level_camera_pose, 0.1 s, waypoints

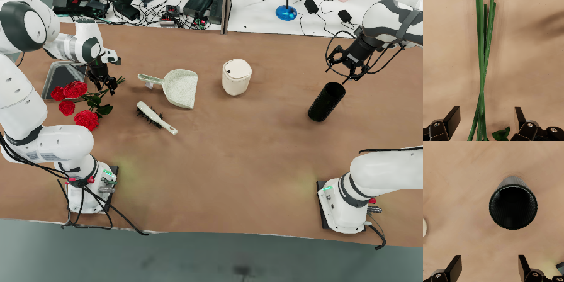R 506 736 662, -24 97 -8, 73 13 -67, 75. L -516 970 764, -7 97 -21, 92 -2 -39, 70. Camera 1030, 1 89 45, 100 -1 0
R626684415476597492573513433075 L371743441493597479592498461070

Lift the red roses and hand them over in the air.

R614682423464591481567511427075 L369747439491597479591500459069
